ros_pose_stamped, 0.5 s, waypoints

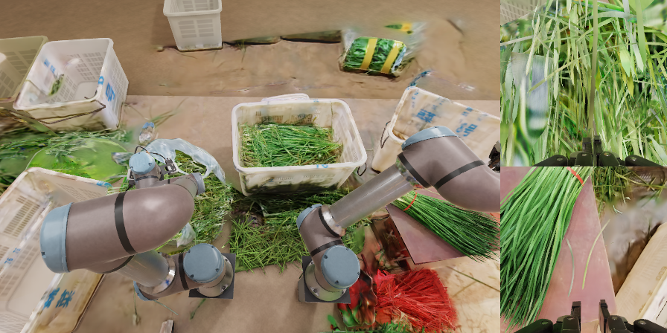R 400 -879 550, 0 0 -100, 100 0 0, 20. L 352 473 446, 25 14 -96, 97 1 25, 4. Camera -174 49 1438, 54 3 -84, 3 -100 -1
right_pose: {position: {x: 0.3998, y: -0.8794, z: 0.5497}, orientation: {x: -0.706, y: -0.708, z: 0.002, w: 0.000}}
right_gripper: {position: 0.0200}
left_pose: {position: {x: 0.3515, y: 0.4731, z: 0.4455}, orientation: {x: 0.690, y: 0.709, z: 0.138, w: 0.040}}
left_gripper: {position: 0.0045}

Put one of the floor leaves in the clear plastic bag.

right_pose: {position: {x: 0.3997, y: -0.8794, z: 0.5497}, orientation: {x: -0.707, y: -0.707, z: 0.002, w: 0.001}}
right_gripper: {position: 0.0196}
left_pose: {position: {x: 0.3611, y: 0.4695, z: 0.4454}, orientation: {x: 0.699, y: 0.699, z: 0.143, w: 0.042}}
left_gripper: {position: 0.0000}
